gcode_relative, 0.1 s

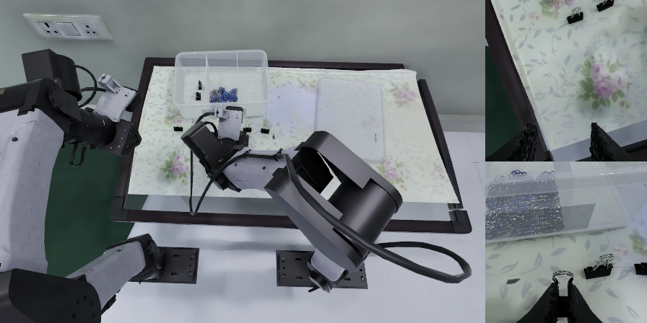R 344 22 52, 80 -11 -59, -11 -99 3, 9. L 260 245 165, 34 -12 -93, -35 -94 0, 39. Camera 6 -13 662, 38 1 -93, 3 -100 0

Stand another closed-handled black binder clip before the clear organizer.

T1 G91 G1 X4.3 Y1.4 Z-1.5 A-0.6 B-3.4 C0.4 S5.5
T2 G91 G1 X0.0 Y0.0 Z0.0 A0.0 B0.0 C0.0 S39.0
